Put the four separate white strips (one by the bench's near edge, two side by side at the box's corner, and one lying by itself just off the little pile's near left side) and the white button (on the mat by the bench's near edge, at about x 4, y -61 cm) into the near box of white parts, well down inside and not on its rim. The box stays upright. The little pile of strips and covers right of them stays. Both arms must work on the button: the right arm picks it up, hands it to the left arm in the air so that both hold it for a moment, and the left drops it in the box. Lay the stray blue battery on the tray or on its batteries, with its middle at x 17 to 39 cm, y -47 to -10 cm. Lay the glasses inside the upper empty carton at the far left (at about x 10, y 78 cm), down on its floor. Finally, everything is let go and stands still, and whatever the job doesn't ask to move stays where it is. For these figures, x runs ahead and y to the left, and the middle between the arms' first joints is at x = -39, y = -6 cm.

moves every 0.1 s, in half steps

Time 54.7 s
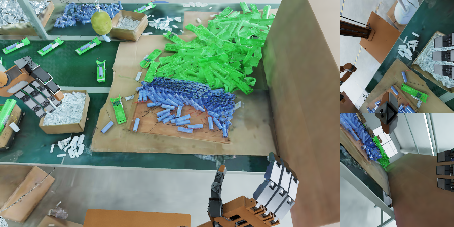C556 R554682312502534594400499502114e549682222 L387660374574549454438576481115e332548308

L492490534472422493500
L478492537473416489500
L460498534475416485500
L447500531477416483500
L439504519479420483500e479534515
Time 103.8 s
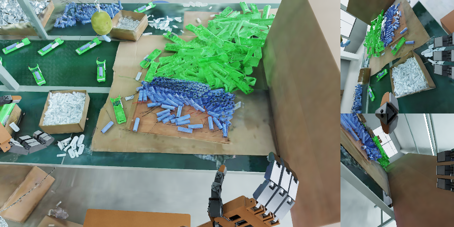C556 R554682312502534594400499502114e549682222 L357668368536518592579547460115e296574306

L493550448490436466500
L503558440492434462500
L511564443496444466500
L514566449499454470500
L509570470501474482500
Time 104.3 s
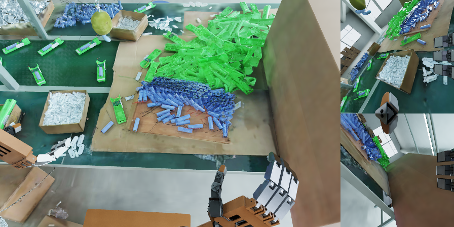C556 R554682312502534594400499502114e549682222 L358685354492518598598519504115e278590294

L503574488502490494500
L502544496
L500512498
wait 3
L500502500
L500504500
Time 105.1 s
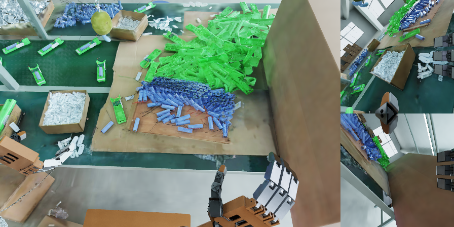C556 R554682312502534594400499502114e549682222 L358693353489519598598518507115e277595293

L500504500
L500506500
L500506500
hold
L500502500
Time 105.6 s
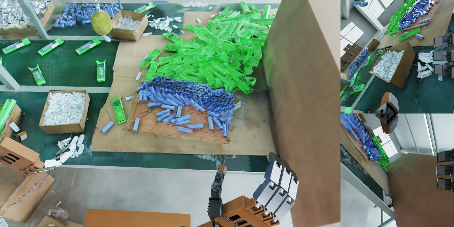C556 R554682312502534594400499502114e549682222 L358694353489519598598518507115e278596294

L500504500e498514498
L500506500e498516498
L500506500
L500506500
hold
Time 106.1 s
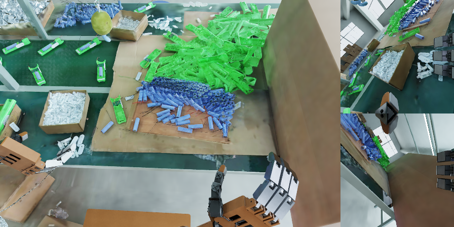C556 R554682312502534594400499502114e549682222 L358695353490518598598517507115e277598293

L500500500
L500500500
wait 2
L490500500
L480500501
L474500503
L470500503498500502500
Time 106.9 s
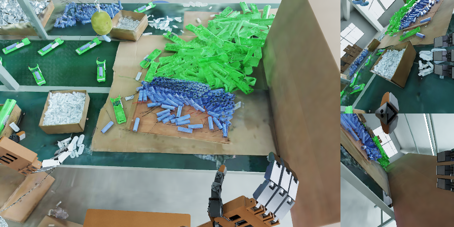C556 R554682312502534594400499502114e549682222 L355695354490518598598517506115e276598291

L468500504
L468500506500500502500
L466498506500500504500
L464498504
L464498506498500506500
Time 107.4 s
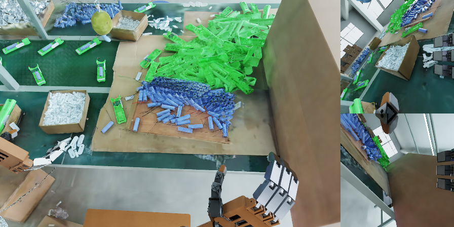C556 R554682312502534594400499502114e549682222 L346694356491518598598520506115e274598288

L464498504498500508500
L480496503
L498492502
L508476502500502506500
L512462505499504512500
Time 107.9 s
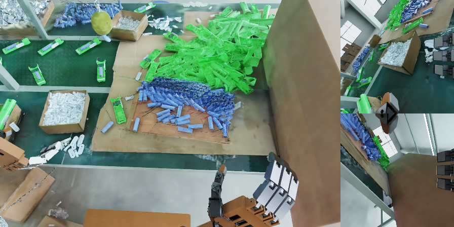C556 R554682312502534594400499502114e549682222 L343691356489519598596526506115e276594290

L519460523499522518500
L524464539499540524500
L534468548501558528500
L547470554502574532500
L554476543506578532500
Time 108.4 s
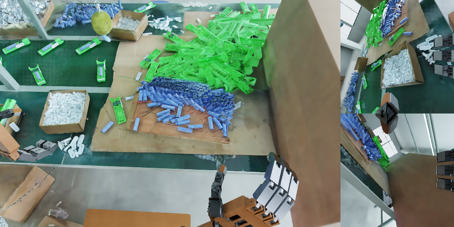C556 R554682312502534594400499502114e549682222 L353682368534519592578549461115e294581307

L560480533507580528500
L553486521509582524500
L545492512511582519500
L522496505506544510500
L502498504502508504500
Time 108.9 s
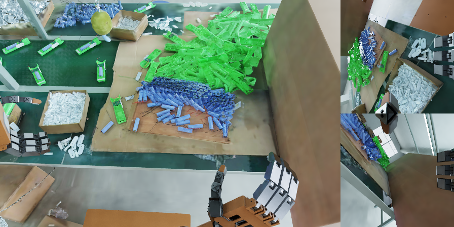C556 R554682312502534594400499502114e549682222 L364679372578522559535562430115e311576316

hold
hold
L506504498500504500500e506496502
L520516491500516500500e524482505
L531528484502528500500e548466506
L531534480504536500500e566454505
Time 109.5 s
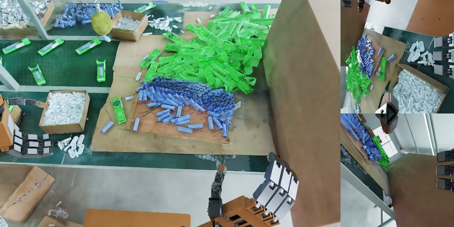C556 R554682312502534594400499502114e549682222 L369683369586522546524563426115e318571317

L519532483506540502500e578448502
L506524492508538506500e584450498
L492514498508534508500e582456494
L486506503508526508500e566466491
L488502507506514506500e542480494
